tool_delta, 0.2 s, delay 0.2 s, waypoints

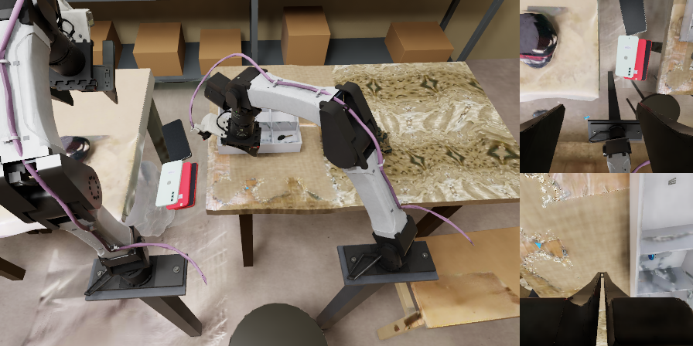R -12 719 544, -10 99 4, 8 -4 100, 4. L -339 473 498, -5 88 47, 100 1 8, 87. Camera 777, 1 83 55, 100 -1 0

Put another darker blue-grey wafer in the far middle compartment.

R504556460486520542496 L500500500500500500501
